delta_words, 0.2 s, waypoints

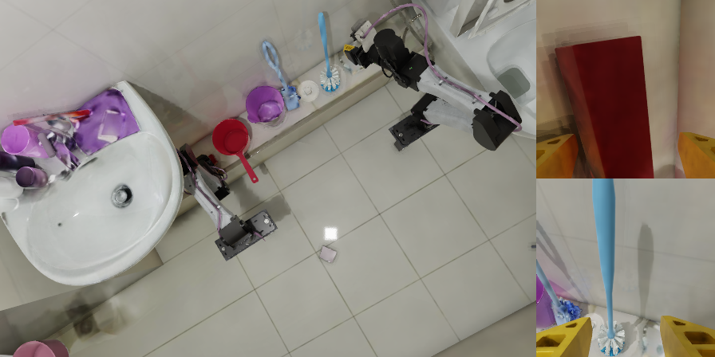R 64 1242 526, -63 49 60, 69 0 73, 44. L -518 1627 203, -47 74 48, -35 -66 67, 64. Camera 1665, -16 98 9, 99 16 0

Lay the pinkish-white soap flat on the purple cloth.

R right 0 tipaway 0 open 1 L left 5 up 7 away 4 tipaway 1 tipleft 2 open 2
